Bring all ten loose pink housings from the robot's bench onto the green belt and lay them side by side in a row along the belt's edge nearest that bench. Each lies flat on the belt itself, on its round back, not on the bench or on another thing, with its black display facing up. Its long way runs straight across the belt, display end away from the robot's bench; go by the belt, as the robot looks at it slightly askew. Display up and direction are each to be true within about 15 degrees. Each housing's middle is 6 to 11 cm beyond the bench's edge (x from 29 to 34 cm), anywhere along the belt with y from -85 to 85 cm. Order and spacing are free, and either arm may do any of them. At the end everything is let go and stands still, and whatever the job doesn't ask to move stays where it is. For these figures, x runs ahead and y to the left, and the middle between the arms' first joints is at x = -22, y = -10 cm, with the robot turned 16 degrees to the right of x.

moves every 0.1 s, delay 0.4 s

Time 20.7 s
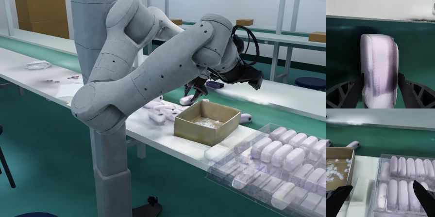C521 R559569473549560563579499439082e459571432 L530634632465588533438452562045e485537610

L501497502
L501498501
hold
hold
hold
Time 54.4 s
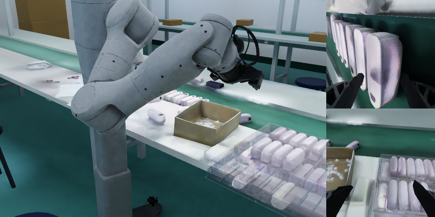C521 R559569473549560563579499439082e459571432 L505635656571556456459583539052e432538639

L527484435529520511500e492484498
L526490432531522510500
L525493427532523508500
L523496428531523507500
L520500431531523505500
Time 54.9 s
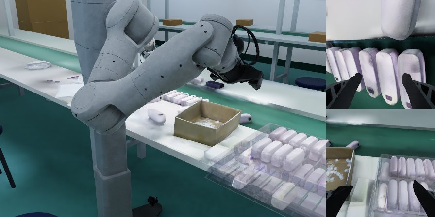C521 R559569473549560563579499439082e459571432 L506624641545584469454552572058e421520640

L520501429532524503500e587504479
L516504429531524501500e589516467
L516506427528524499500
L510506445521518499500
L507505460513513499500
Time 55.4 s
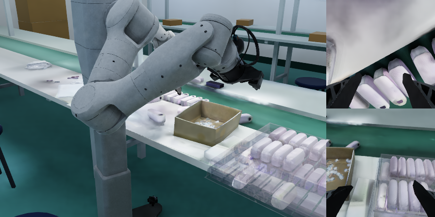C521 R559569473549560563579499439082e459571432 L518622611529595514482491598058e446513636

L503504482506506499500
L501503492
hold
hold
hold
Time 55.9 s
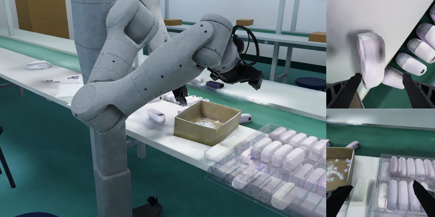C521 R559569473549560563579499439082e459571432 L525623586539583540510453587058e479520619

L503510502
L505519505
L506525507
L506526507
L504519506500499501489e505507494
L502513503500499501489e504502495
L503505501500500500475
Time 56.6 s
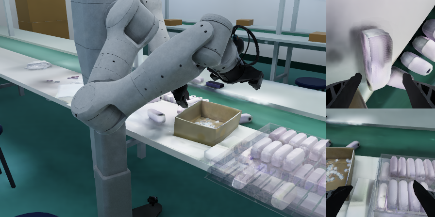C521 R559569473549560563579499439082e459571432 L527628587540582540510452587058e481522617

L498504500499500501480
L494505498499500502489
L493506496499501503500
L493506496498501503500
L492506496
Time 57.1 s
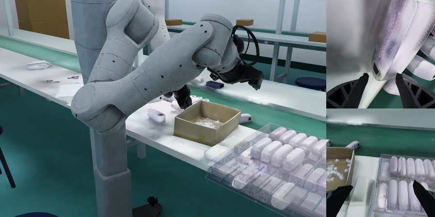C521 R559569473549560563579499439082e459571432 L531633590541581542509451587032e482525616

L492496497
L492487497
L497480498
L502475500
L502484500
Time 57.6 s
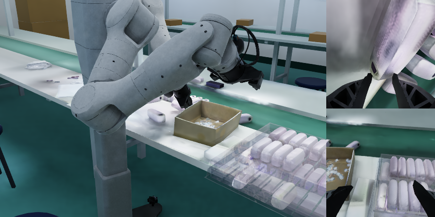C521 R559569473549560563579499439082e459571432 L530633590540582541510452587031e482524616

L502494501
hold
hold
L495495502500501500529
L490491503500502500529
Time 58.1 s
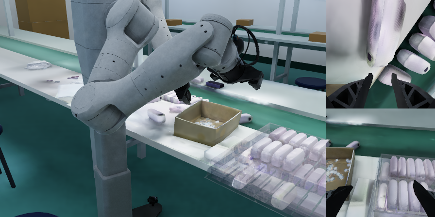C521 R559569473549560563579499439082e459571432 L529625589539583540511453588029e480519618

L478493508501508500517
L468496512501513499500
L470500512500511500500
L479502509500507501500
L491501505500503500500
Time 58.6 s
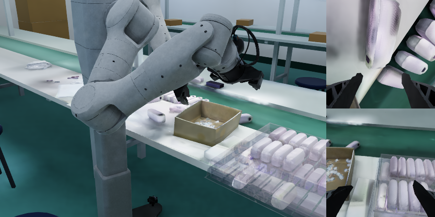C521 R559569473549560563579499439082e459571432 L526623590541583538514453587057e478517620

L497500502
hold
hold
hold
L503509502
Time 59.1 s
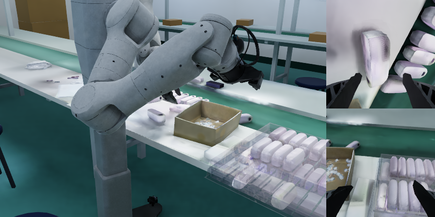C521 R559569473549560563579499439082e459571432 L515623593546583533526452584058e471513626

L506519504
L506525506500499501500
L507526506
L506519504500499501489
L503513502500500501489
L501506500500500500475
L500503500500500500480
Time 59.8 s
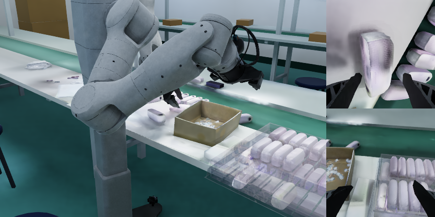C521 R559569473549560563579499439082e459571432 L518630595546583533525453584058e472517625

L500501499500500500486
L500501499500500500486
L500501499500500500486
L500492499
L500482500
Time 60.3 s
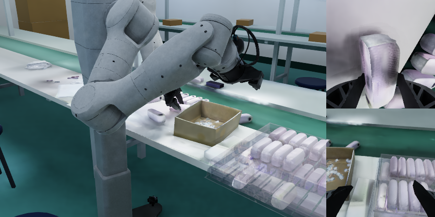C521 R559569473549560563579499439082e459571432 L520634597545583533525453585043e473520624

L501475501
L502474501e487486508
L502484501e491493506
L502494501
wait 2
L498495507496497501490
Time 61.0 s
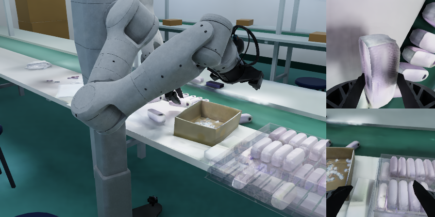C521 R559569473549560563579499439082e459571432 L519625596545583533525453585043e469514627

L496492513492493502490
L493489530483486503490
L489488542476481504490
L489489556474476501490
L488493557472475499490e416510519
L485496559472475497490e421520511
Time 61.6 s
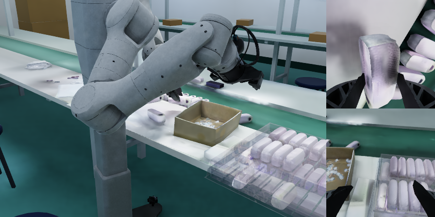C521 R559569473549560563579499439082e459571432 L517624599540588526521463591043e462512630

L486497558472474494490
L485499557472475492490
L484499557473476491490
L481502558474476490490
L481503557474476488490
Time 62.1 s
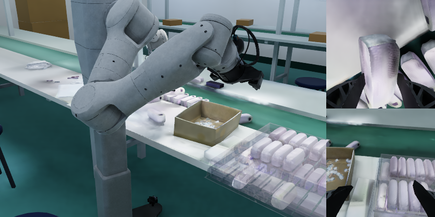C521 R559569473549560563579499439082e459571432 L510621622536593491484515598043e425513640

L480514555476476486490e502520501
L480525552478477485490e519528504
L481544531484484491490
L485558514492492496490
L492544499496498499490
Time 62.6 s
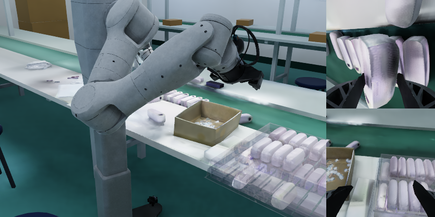C521 R559569473549560563579499439082e459571432 L505619650565570468459566563043e412522639

L493530495498500503490
L498511498
L500504499
L500499500500500500514
L500497500500500500510
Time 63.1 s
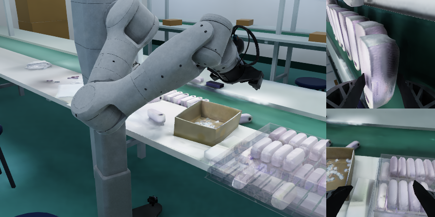C521 R559569473549560563579499439082e459571432 L499636662580552471460583539043e424537639

L500497501500500500506
hold
hold
hold
L494491505
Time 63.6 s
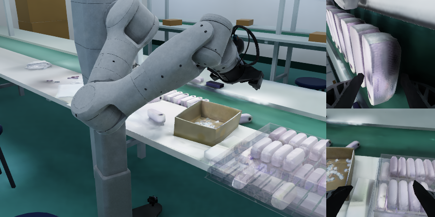C521 R559569473549560563579499439082e459571432 L499637662580553471460583539052e425538639

L489482510
L486467499508501507500
L486456485515503514500
L498456476518504513506
L508470483515503506506
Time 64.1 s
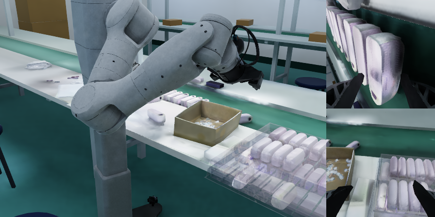C521 R559569473549560563579499439082e459571432 L497635663579553471459583539052e422536639

L506481477516504509500
L499492483514503511500
L501491472518505513500
L494499470525506520500
L500495471516506513500
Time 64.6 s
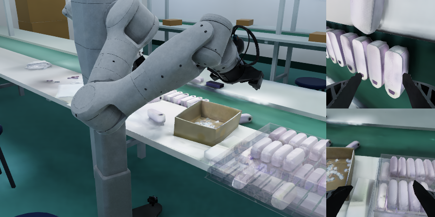C521 R559569473549560563579499439082e459571432 L490624655560578484443556560058e397525634

L500497469518507513500
L493501468528506520500
L494502452528510523500
L493503454529511523500e597506519
L495504464521509517500e581517507
